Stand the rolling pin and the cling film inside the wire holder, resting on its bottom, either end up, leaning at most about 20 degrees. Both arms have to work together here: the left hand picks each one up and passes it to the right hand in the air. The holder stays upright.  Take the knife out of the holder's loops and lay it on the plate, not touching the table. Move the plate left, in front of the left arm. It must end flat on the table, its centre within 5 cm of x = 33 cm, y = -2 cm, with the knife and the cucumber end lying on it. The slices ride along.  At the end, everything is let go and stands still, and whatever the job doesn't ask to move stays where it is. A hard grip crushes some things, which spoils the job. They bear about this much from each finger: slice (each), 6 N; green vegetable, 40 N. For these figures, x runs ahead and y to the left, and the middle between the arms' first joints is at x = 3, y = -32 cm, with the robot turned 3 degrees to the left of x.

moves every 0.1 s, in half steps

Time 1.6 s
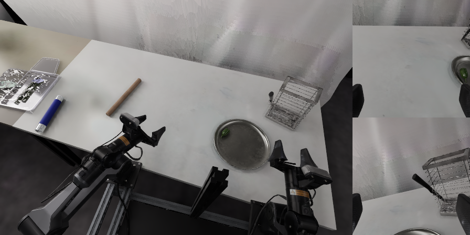C557 R598644312513492599594533490099 L478660349562526574578487439098

R511484513495506485460
R522466529493512471460
R529450545491514457460
R531438553492514448474
R529442564491510446487
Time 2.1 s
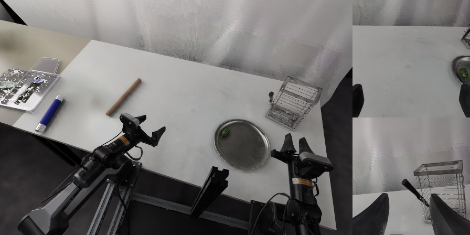C557 R602638320518496598598513482041 L478660349562526574578487439098

R527450573490508447500
R524464583488502447500
R521472588488498449500
R515482567492496463500
R513492567494492466500
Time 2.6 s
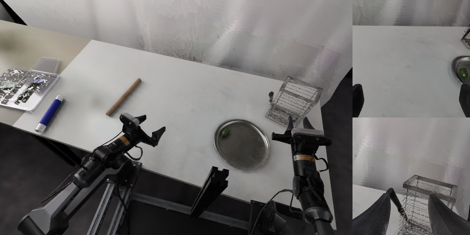C557 R605633334518500598597483482040 L478660349562526574578487439098

R513502574492490467500
R513506574492490467500
R511514574492488469500
R513524576493486471500
R512532580491484471500
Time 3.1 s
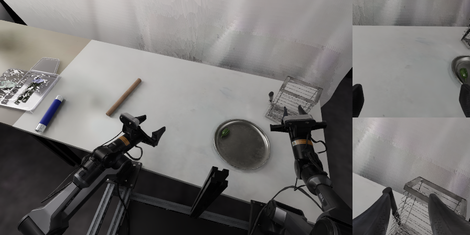C557 R608639350510506599593463493040 L478660349562526574578487439098

R509540577492482475500
R509546570495480477500
R510548564496480480500
R507534548497484484500
R505532536498486488500
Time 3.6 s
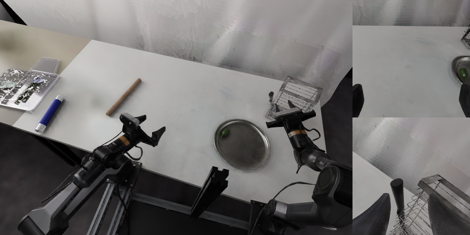C557 R609649363499513599588452507040 L478660349562526574578487439098

R505530530500488492500
R506530527500490494500
R507526523500490494500
R506520519502492493500
R505514515503494495500
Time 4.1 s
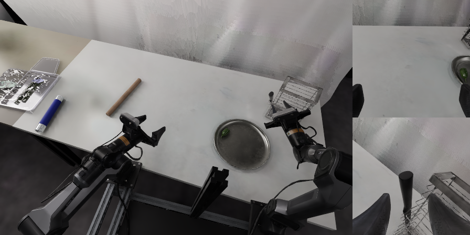C557 R609656367493515599586451514040 L478660349562526574578487439098

R504512513503494495500
R506510513503494495500
R506510513501496496500
R506510513501496497500
R507506510
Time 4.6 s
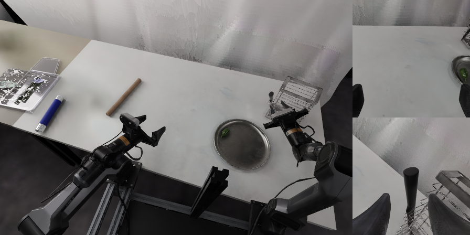C557 R609659369489515598585449517040 L478660349562526574578487439098

R506502506
R506498505
R505496503
R505496503
R505496503
R505496503
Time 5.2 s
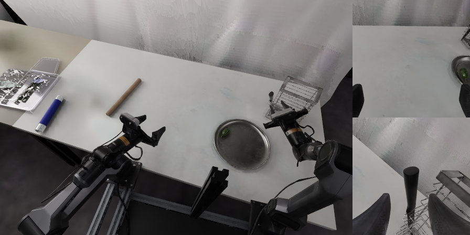C557 R609659370489515598585449517040 L478660349562526574578487439098

R503498501
hold
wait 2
R499504530
R497508558
R495510571499500498500
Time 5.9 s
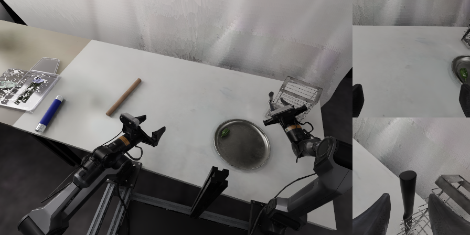C557 R610659375488513598584448517040 L478660349562526574578487439098

R495512571
R497512558
R496510547
R496508533
R497506524
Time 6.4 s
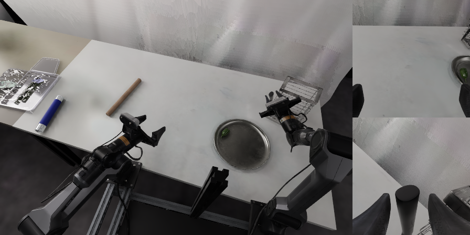C557 R609661386488513598583447517040 L478660349562526574578487439098

R498506513
R498506507
R499506503
R499504503
R499504503498502501460
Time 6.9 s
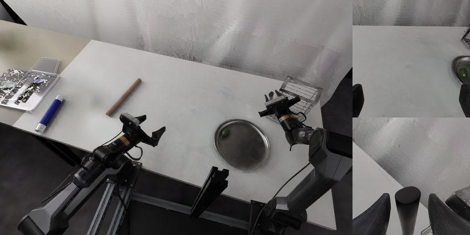C557 R609661387488514598583447517040 L478660349562526574578487439098

R499502503498502501460
R498502501498502501475
R500500500499500503480
R500500500499500503480
R500500500499500503480
R498490501495500504490
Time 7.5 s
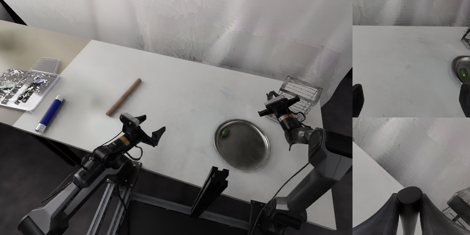C557 R609662387489515598583447517021 L478660349562526574578487439098

R499478503492500507490
R499470504488500510490
R497464505487500511490
R495458506488498510490
R495454504488498508490
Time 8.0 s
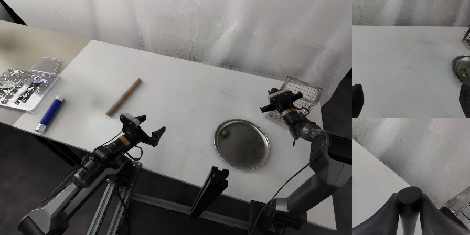C557 R610657389490524597587456520021 L478660349562526574578487439098

R494464502495498504490
R494474500
R494482500
R494482500
R494484500
R496482499
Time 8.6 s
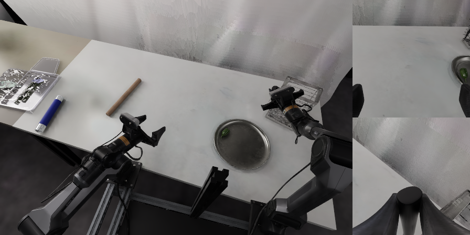C557 R610655389489526596588458521021 L478660349562526574578487439098

R496484499
R496488499
R498492501
R498494501
R498496501
hold
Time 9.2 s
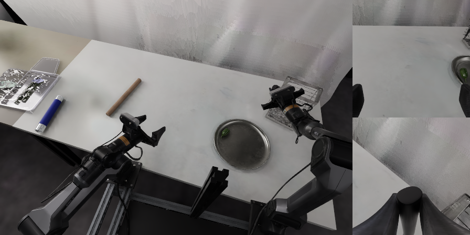C557 R609654389489525596588457521021 L478660349562526574578487439098

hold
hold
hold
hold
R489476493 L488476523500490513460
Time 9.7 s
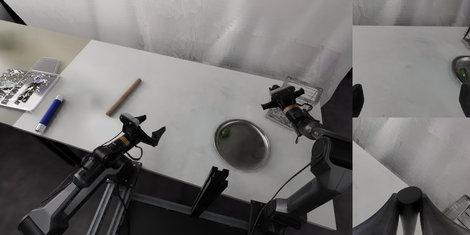C557 R609653389488524596588457521021 L478660350562526574578488439091

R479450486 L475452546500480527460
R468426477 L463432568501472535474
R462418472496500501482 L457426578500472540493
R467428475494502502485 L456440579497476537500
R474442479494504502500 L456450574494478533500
